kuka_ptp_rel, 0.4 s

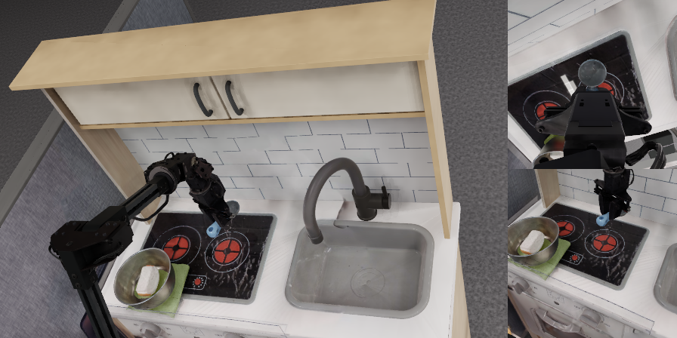R joints 2 22 4 1 63 22, 363 15 135, -1 0 -100, -37 -93 0, 17. Camera -188 -513 957, 57 42 -70, 28 -91 -31

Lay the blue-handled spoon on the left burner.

PTP_REL {A1 9.54, A2 -1.30, A3 2.42, A4 -0.27, A5 -1.35, A6 9.64}
GRIP(0.0)
